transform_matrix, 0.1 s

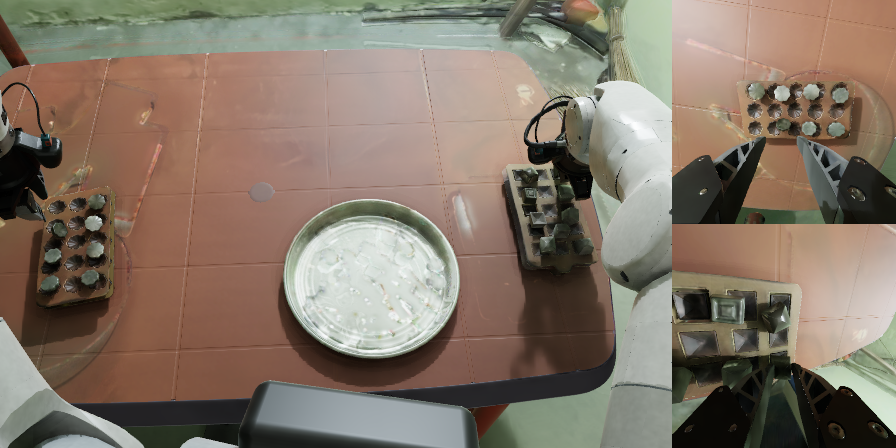R 654 -312 61, 39 -7 -92, 91 20 37, 21. L 416 527 123, 0 0 -100, -95 -32 0, 39. Camera 5 2 856, 51 7 -85, 14 -99 0
right matrix: -0.155 0.906 0.394 0.654 0.978 0.199 -0.071 -0.312 -0.143 0.374 -0.917 0.061; gripper: 0.021
left matrix: 0.322 -0.947 0.002 0.416 -0.947 -0.322 0.000 0.527 0.001 -0.002 -1.000 0.123; gripper: 0.039

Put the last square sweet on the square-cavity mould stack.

right matrix: -0.155 0.902 0.402 0.654 0.978 0.198 -0.069 -0.309 -0.142 0.383 -0.913 0.060; gripper: 0.040
left matrix: 0.323 -0.947 0.004 0.416 -0.947 -0.323 0.000 0.527 0.001 -0.003 -1.000 0.123; gripper: 0.040
